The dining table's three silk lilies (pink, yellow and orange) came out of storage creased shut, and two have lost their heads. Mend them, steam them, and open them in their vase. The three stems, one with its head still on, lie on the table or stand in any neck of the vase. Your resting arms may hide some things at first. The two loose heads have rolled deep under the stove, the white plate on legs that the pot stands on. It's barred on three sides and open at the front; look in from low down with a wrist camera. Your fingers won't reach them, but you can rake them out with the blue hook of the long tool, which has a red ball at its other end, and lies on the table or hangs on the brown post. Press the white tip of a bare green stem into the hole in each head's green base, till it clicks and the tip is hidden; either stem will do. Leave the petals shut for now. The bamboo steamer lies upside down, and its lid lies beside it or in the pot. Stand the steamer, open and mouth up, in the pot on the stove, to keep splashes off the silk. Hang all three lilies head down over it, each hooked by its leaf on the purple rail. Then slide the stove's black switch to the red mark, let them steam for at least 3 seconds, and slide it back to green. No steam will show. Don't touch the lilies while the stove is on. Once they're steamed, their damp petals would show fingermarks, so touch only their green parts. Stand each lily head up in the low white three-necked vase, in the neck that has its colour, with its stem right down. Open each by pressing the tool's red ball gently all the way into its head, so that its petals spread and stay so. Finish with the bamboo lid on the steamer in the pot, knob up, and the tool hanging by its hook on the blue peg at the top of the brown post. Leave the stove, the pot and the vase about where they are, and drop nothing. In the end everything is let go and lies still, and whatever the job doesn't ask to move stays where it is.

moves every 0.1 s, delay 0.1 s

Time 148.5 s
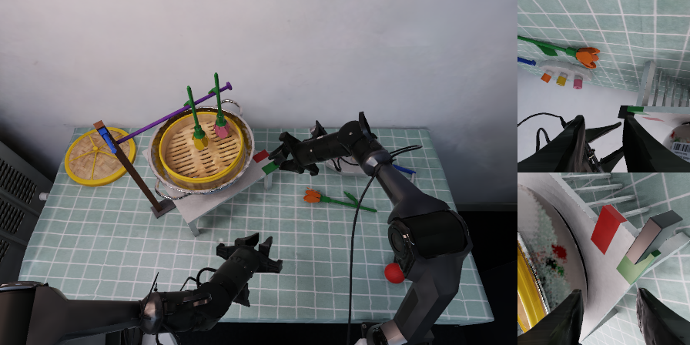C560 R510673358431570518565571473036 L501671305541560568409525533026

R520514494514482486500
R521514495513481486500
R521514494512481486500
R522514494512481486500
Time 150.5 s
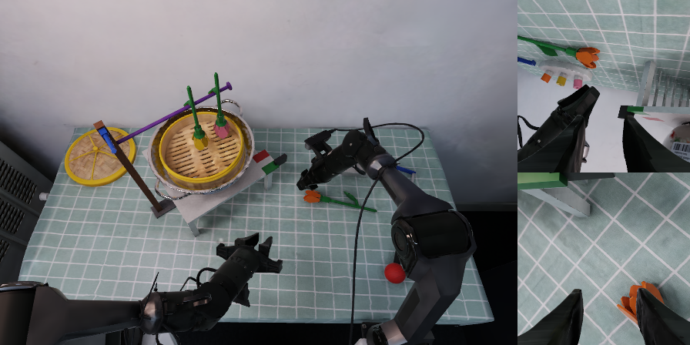C560 R531690351462592509573525563036 L501671305541560568409525533026

R508500499501497497500
R507499499
R506499500
R506499500
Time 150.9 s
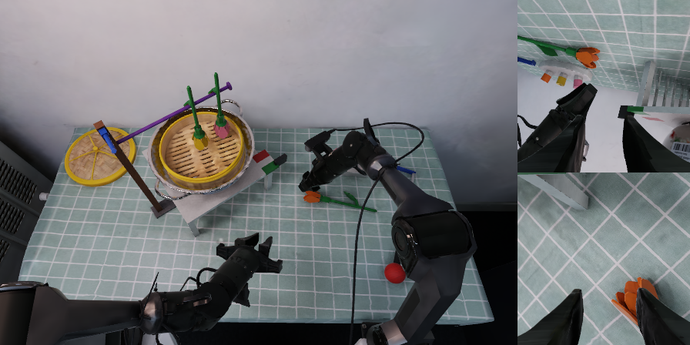C560 R532690350463593508572523565036 L501671305541560568409525533026

R505499500
R503499499
hold
hold
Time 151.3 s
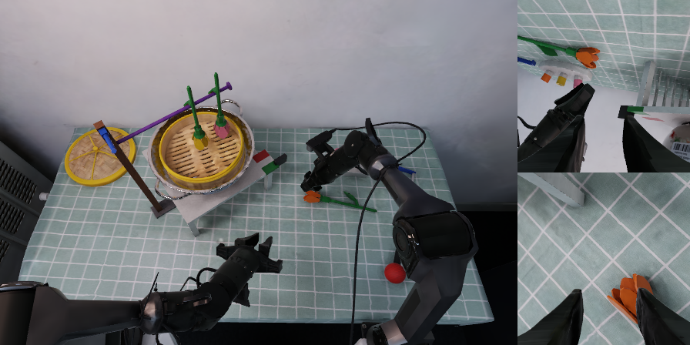C560 R533690351464593509572522565036 L501671305541560568409525533026

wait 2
R506503499502493497500
R513506497504486493500
R517509495505480490500
R519510495505479489500
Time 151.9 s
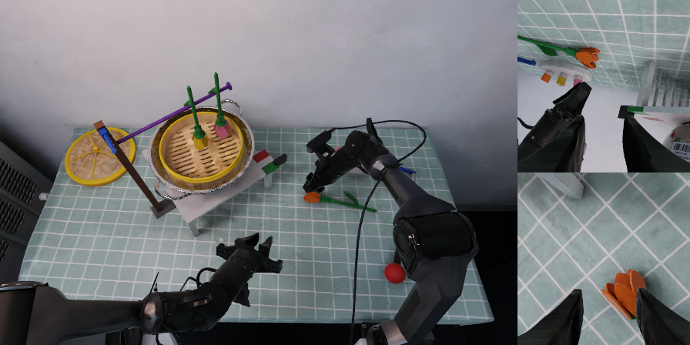C560 R535691350467594508567517572036 L501671305541560568409525533026

R520510494504478489500
R520509495504478489500
R514506496503484493500
R512506496502486494500
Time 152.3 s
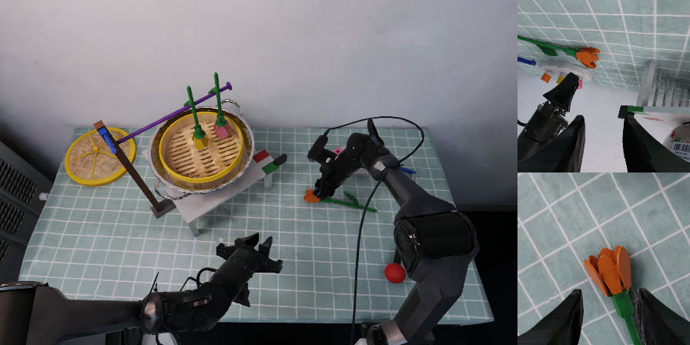C560 R541693348477597506549506587036 L501671305541560568409525533026

R511506496502487494500
R512505497502486494500
R509504498501490495500
R508503499501492496500
